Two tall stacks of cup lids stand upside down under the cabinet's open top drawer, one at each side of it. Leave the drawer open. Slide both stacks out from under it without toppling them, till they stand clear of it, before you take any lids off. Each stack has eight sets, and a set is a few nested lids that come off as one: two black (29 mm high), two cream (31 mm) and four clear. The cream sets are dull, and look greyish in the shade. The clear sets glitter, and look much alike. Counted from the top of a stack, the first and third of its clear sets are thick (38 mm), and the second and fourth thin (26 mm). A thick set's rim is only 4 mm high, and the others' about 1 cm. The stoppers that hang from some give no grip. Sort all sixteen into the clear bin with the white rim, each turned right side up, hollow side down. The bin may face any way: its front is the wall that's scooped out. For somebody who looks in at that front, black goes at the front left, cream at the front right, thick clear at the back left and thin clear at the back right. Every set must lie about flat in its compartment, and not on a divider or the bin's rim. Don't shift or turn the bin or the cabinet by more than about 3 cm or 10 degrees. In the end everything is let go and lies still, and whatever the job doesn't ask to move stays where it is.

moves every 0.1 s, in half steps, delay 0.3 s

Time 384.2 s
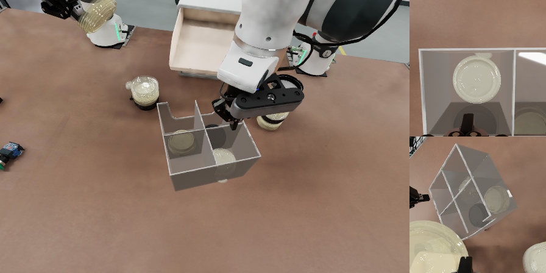C554 R441559367571566476437575522002e390473495 L527595326500600500403500474000e604514417

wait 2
L486490505501504506500
L475480510503506512500
L442450527509516531540
L410424544515526549540
L377394562519534571540
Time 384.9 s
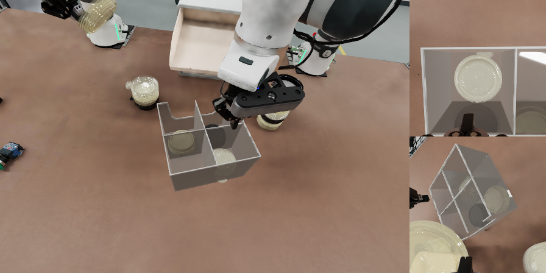C554 R441559367571566476437575522002e390473495 L527594327500600500403500475000e605512417

L362372569518538583540
L356362572514538591536
L354358574513538593523
L356360574509536594510
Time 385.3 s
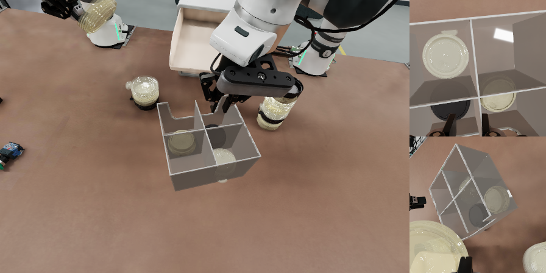C554 R441559367571566476437575522002e390473495 L511581335475596509404476488041e608508418

L356360570505532596500
L361366561501526594500
L368368554498520591500
L387394539497512575500
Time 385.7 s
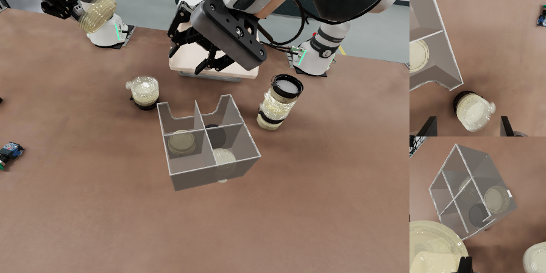C554 R441559367571566476437575522002e390473495 L488560348438575523424435504064e613504419

L404418525498506560500
L416456506500502542500
L423484493503498530500
L424502481504494522500
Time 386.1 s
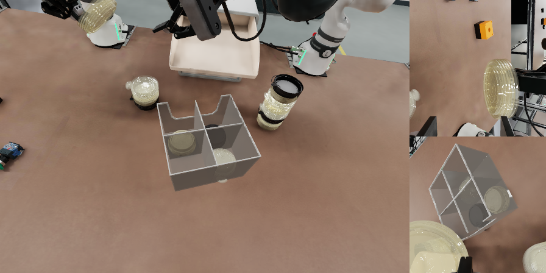C554 R441559367571566476437575522002e390473495 L470544360418549531453413513064e613503419

L416508478504494518500
L421504475504494518500
L429502470503492516500
L450498462503492514500
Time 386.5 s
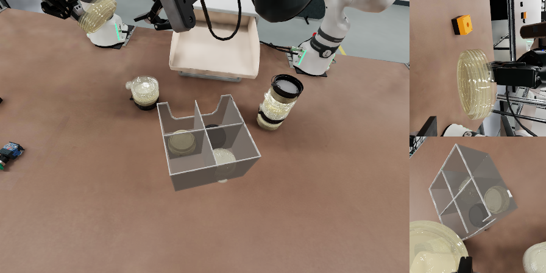C554 R441559367571566476437575522002e390473495 L461545366416544533459410515064e610506418

L468494455503492512500
L481488451503492510500
L487486451503492508500
L490488455503492508500
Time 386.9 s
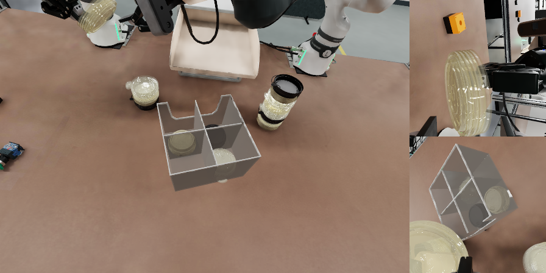C554 R441559367571566476437575522002e390473495 L454548368415541533462409514064e605511418

L490490457503492508500
L491490463503492506500
L491486469501494506500
L494482478501496506500
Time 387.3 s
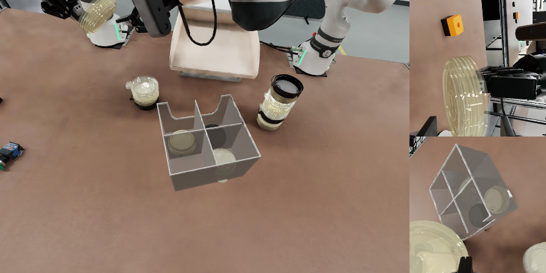C554 R441559367571566476437575522002e390473495 L453547366414540533462408513064e604513417

L495482490
L496484500
L497490506
L499496506
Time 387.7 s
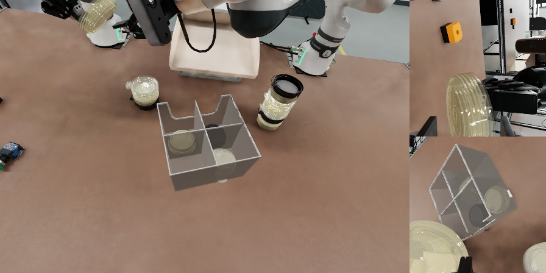C554 R441559367571566476437575522002e390473495 L452547361413538531464407512064e603516416

L500500504
L504502502
L504502500
L504502502
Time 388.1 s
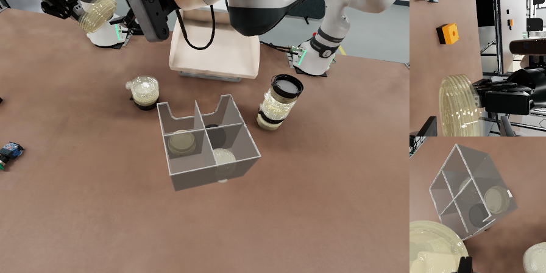C554 R441559367571566476437575522002e390473495 L452546362412537531465407512064e603516416

L504502502
L504502502
L504502502
L504502502
L504502502
L504500502
L504498500
L504496500
L502496502
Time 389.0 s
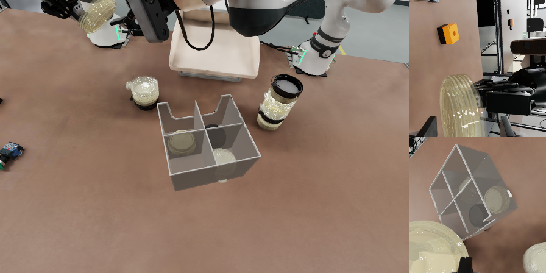C554 R441559367571566476437575522002e390473495 L452546362412537531464407512064e603516416

L502496502
L502498504
L502498504
hold
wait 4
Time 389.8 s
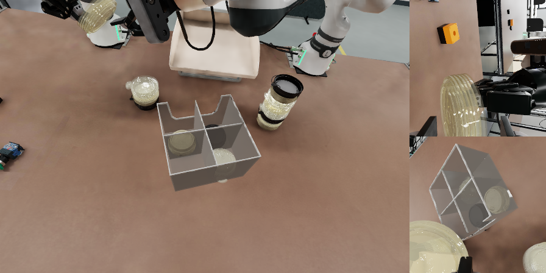C554 R441559367571566476437575522002e390473495 L452546362412537531465407511064e603516416

hold
hold
hold
hold
